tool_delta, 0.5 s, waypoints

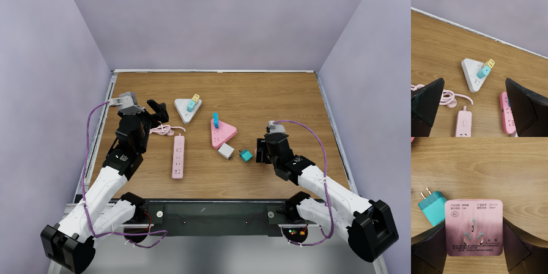R 248 868 398, -7 67 74, 100 3 7, 59. L -192 656 475, 1 10 99, 92 -39 3, 82. Camera 940, 0 88 48, 100 0 0

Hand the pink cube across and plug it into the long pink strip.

R551436462515449544459 L378613408466483439500
